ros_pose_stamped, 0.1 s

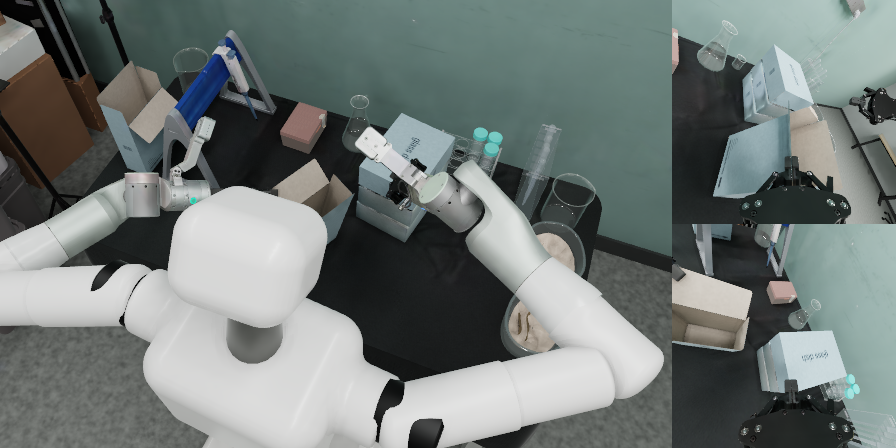R 464 -34 310, 55 52 -66, 84 -30 46, 0. L 371 191 242, 63 -68 -37, -28 -65 71, 1. Camera -250 -233 1255, 50 23 -83, 42 -91 0
right_pose: {position: {x: 0.4644, y: -0.0342, z: 0.3097}, orientation: {x: -0.691, y: -0.592, z: -0.414, w: 0.021}}
right_gripper: {position: 0.0000}
left_pose: {position: {x: 0.3709, y: 0.1913, z: 0.2422}, orientation: {x: 0.828, y: 0.020, z: 0.373, w: 0.419}}
left_gripper: {position: 0.0009}

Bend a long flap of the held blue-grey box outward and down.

right_pose: {position: {x: 0.4574, y: -0.0222, z: 0.3131}, orientation: {x: -0.706, y: -0.585, z: -0.398, w: 0.033}}
left_pose: {position: {x: 0.3787, y: 0.1725, z: 0.2412}, orientation: {x: 0.830, y: 0.003, z: 0.362, w: 0.424}}
left_gripper: {position: 0.0000}
